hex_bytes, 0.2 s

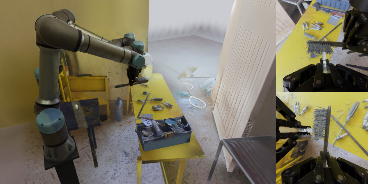R -53 590 1102, -17 97 19, 45 25 -86, 13. L -13 585 1195, 16 94 -30, -88 0 -47, 11. Camera 728, 0 51 86, 100 0 0

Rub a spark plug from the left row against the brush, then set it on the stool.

800800800800800800FFF7F9842803800800800FF4
